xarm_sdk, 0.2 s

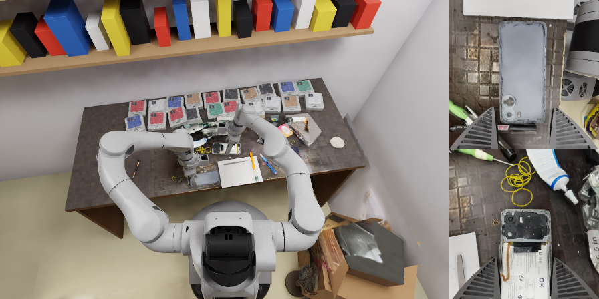R 618 6 28, 1 26 -97, 100 -4 0, 73. L 420 187 34, 0 0 -100, -98 -20 0, 79. Camera -174 -2 1274, 53 1 -85, -1 -100 -2
right.set_servo_cartesian([617.7, 6.3, 27.6, -179.9, -15.1, 87.6])
right.set_gripper_position(518)
left.set_servo_cartesian([419.6, 187.2, 33.7, -180.0, -0.1, -78.6])
left.set_gripper_position(558)

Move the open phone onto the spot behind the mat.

right.set_servo_cartesian([615.6, 6.4, 21.5, -179.8, -15.0, 88.0])
right.set_gripper_position(406)
left.set_servo_cartesian([419.9, 187.3, 33.8, -180.0, -0.1, -78.6])
left.set_gripper_position(571)
